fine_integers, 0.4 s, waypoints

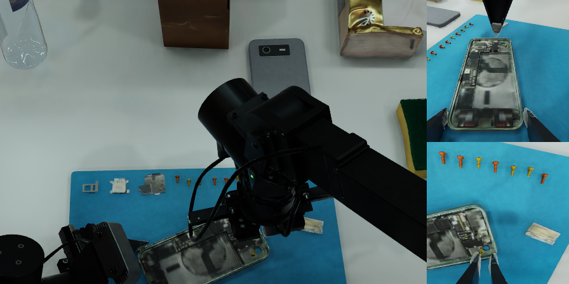R 319 -75 43, -1 0 -100, 20 -98 0, 11. L 275 52 12, 38 -83 -41, -91 -41 0, 73. Camera 3 0 860, 47 -2 -88, -1 -100 2
31863,-7460,4300,-31254,-3164,123,1064,27508,5248,1238,18794,-12129,12159,7313

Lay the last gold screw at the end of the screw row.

30243,-6684,4370,-31183,-3664,-45,1020,27520,5245,1261,18801,-12119,12153,6080
